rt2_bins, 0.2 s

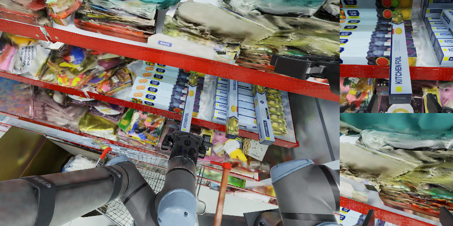R 374 -313 1450, 85 2 -53, 0 -100 -3, 87. L 350 -121 1124, 77 -25 -59, -31 -95 0, 68. Camera 130 -12 1675, 50 -10 -86, -11 -99 5

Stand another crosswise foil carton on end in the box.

0 128 128 128 128 128 128 1 145 123 114 127 127 128 57
